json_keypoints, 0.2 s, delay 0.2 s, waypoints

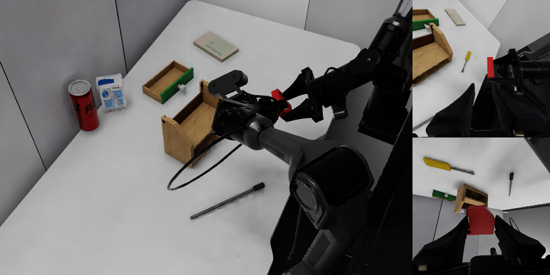R 192 -62 174, 71 36 -61, -50 86 -7, 49. L 221 22 218, -3 -75 -66, -74 -43 52, 35. Camera -14 731 1023, 30 -57 -77, -89 -46 0
{"right": {"points": [106.8, -105.9, 247.1, 208.8, -92.0, 176.6, 174.2, -32.6, 171.8]}, "left": {"points": [224.2, 112.5, 297.3, 200.4, 10.6, 232.5, 240.8, 34.0, 204.0]}}

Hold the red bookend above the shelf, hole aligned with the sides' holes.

{"right": {"points": [107.6, -104.8, 257.6, 208.9, -81.7, 190.8, 177.1, -33.0, 185.0]}, "left": {"points": [218.1, 100.0, 306.4, 195.8, -4.5, 245.1, 235.9, 19.6, 214.8]}}
